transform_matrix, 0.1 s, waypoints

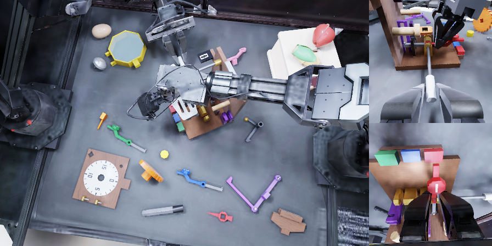R 105 7 43, 15 -20 -97, 86 51 3, 7. L 227 50 46, -82 -43 -38, -46 89 -1, 12. Camera -128 -18 718, 23 4 -97, 13 -99 -1
right matrix: -0.491 0.858 0.150 0.105 0.836 0.513 -0.195 0.007 -0.244 0.029 -0.969 0.043; gripper: 0.007
left matrix: -0.344 -0.459 -0.819 0.227 -0.163 0.888 -0.430 0.050 0.925 -0.015 -0.380 0.046; gripper: 0.012

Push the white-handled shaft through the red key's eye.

right matrix: -0.494 0.858 0.142 0.104 0.845 0.512 -0.153 0.006 -0.204 0.044 -0.978 0.043; gripper: 0.000
left matrix: -0.344 -0.454 -0.822 0.217 -0.161 0.891 -0.425 0.046 0.925 -0.014 -0.380 0.046; gripper: 0.009
